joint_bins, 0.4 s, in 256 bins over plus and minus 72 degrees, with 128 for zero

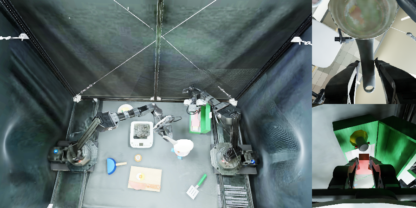R joints -61 31 -1 1 91 -137, 313 -297 55, -45 -24 -86, -17 -92 34, 22. L joints 31 44 -22 -89 91 -15, 70 -83 233, -88 -47 0, 28 -52 81, 23. Camera -206 16 1263, 43 -2 -90, 2 -100 3

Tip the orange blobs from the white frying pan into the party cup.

128 128 128 128 128 128 0 128 128 127 129 128 128 0
